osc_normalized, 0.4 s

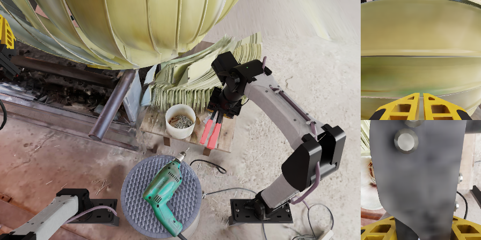R 304 -154 191, 16 12 -98, -34 -93 -17, 35. L 225 298 593, 99 -6 8, -8 4 100, 2. Camera -100 -5 835, 50 -2 -87, 0 -100 2

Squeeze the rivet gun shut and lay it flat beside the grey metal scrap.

[0.046, -0.082, -0.273, -0.096, 0.098, -0.025, 1.00, -0.021, -0.001, 0.027, -0.005, -0.023, -0.005, 0.94]
